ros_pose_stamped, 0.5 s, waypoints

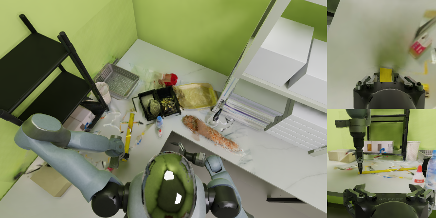R 266 -13 70, 29 93 -20, 95 -30 0, 103. L 223 258 12, 1 0 -100, 8 100 0, 29. Camera -4 18 1211, 44 -1 -90, 1 -100 1
right_pose: {position: {x: 0.2663, y: -0.0126, z: 0.0701}, orientation: {x: -0.625, y: -0.459, z: -0.508, w: 0.374}}
right_gripper: {position: 0.1032}
left_pose: {position: {x: 0.2231, y: 0.2576, z: 0.0122}, orientation: {x: 0.041, y: 0.999, z: 0.002, w: 0.003}}
left_gripper: {position: 0.0292}

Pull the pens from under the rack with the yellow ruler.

right_pose: {position: {x: 0.2663, y: -0.0126, z: 0.0702}, orientation: {x: -0.625, y: -0.459, z: -0.508, w: 0.375}}
left_pose: {position: {x: 0.2241, y: 0.2583, z: 0.0164}, orientation: {x: 0.039, y: 0.999, z: 0.002, w: 0.003}}
left_gripper: {position: 0.0182}
